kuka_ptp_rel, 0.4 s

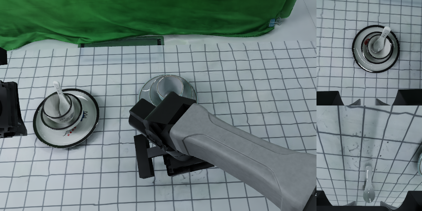R joints 49 117 94 -78 15 -49, 266 -108 90, 7 -31 -95, 99 15 2, 45. L joints 4 83 83 -68 2 -2, 281 308 192, 37 0 -93, 8 -100 3, 27. Camera 93 19 676, 45 -1 -89, -2 -100 0

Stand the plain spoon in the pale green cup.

R: PTP_REL {A1 -0.93, A2 1.45, A3 -8.69, A4 10.02, A5 0.16, A6 -0.87}
R: GRIP(45.8)
L: GRIP(26.9)
